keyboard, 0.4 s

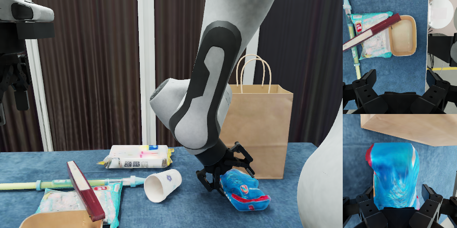R 174 417 675, 62 78 6, 78 -62 8, 76. L -287 167 502, 1 100 -3, 4 -3 -100, 85. Camera 462, 0 32 95, 100 0 0

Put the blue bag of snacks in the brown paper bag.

R> x23
